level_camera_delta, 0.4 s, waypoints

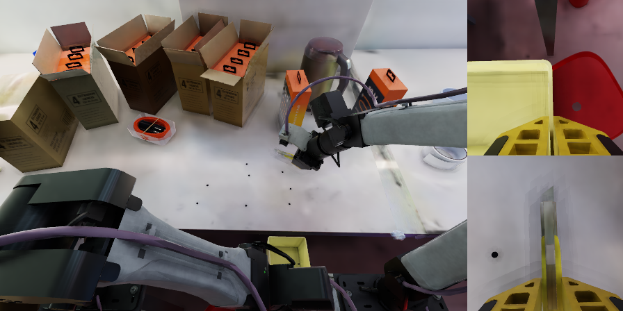R 177 507 393, -27 88 38, 49 -22 85, 13. L 114 568 56, 42 91 2, -3 3 -100, 2. Camera 546, -2 78 62, 100 2 0

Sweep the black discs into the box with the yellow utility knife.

R490530469499482499487 L499500516500500500498
